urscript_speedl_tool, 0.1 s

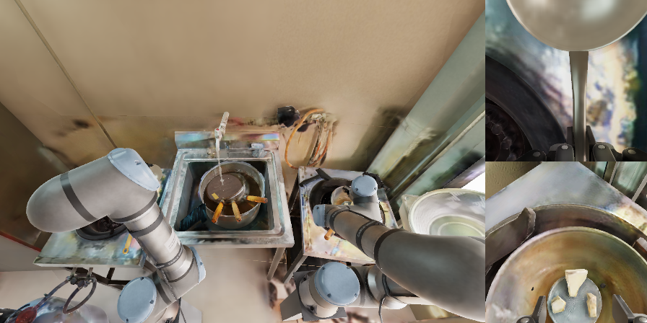R 534 859 498, 39 87 32, 63 0 -78, 65. L -508 922 562, -1 100 0, 100 1 -4, 13. Camera 951, 0 76 65, 100 1 0

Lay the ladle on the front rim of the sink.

speedl(in_tool([0.000, 0.000, 0.000, 0.00, 0.00, 0.00]), a=5) # right
rq_move(62) # right
speedl(in_tool([-0.018, 0.002, -0.062, 0.00, 0.00, 0.00]), a=5) # left
rq_move(254) # left
